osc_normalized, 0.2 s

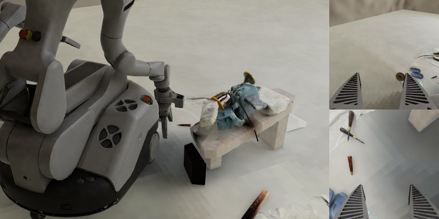R 415 -223 69, 15 -4 -99, -97 -19 -14, 119. L 343 272 462, 77 1 -63, 0 -100 -1, 118. Base. Camera -1152 -899 1199, 78 35 -51, 41 -91 0

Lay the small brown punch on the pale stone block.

[0.000, 0.000, 0.000, 0.000, 0.000, 0.000, -0.98, 0.000, 0.000, 0.000, 0.000, 0.000, 0.000, -0.97, 0.050, -0.034, 0.011]
